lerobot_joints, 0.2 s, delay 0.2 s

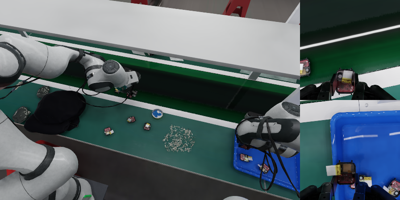R joints -59 6 42 -151 -10 155 -3, 415 -424 67, 1 -1 -100, -10 -99 1, 36. L joints -127 -36 127 -129 76 157 -47, 584 241 63, 35 -4 -94, -22 -97 -4, 36. Camera 13 -42 869, 56 15 -81, 26 -97 0
{"right_j1.pos": -59.2, "right_j2.pos": 6.0, "right_j3.pos": 41.6, "right_j4.pos": -150.5, "right_j5.pos": -10.1, "right_j6.pos": 154.6, "right_j7.pos": -3.0, "right_grip.pos": 40, "left_j1.pos": -127.4, "left_j2.pos": -36.1, "left_j3.pos": 127.0, "left_j4.pos": -129.4, "left_j5.pos": 76.4, "left_j6.pos": 156.8, "left_j7.pos": -47.5, "left_grip.pos": 40}

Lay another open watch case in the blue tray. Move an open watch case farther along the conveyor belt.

{"right_j1.pos": -64.3, "right_j2.pos": 9.8, "right_j3.pos": 37.4, "right_j4.pos": -144.9, "right_j5.pos": -12.3, "right_j6.pos": 151.3, "right_j7.pos": -18.9, "right_grip.pos": 0, "left_j1.pos": -128.2, "left_j2.pos": -45.6, "left_j3.pos": 130.4, "left_j4.pos": -121.1, "left_j5.pos": 77.2, "left_j6.pos": 156.8, "left_j7.pos": -40.2, "left_grip.pos": 1}
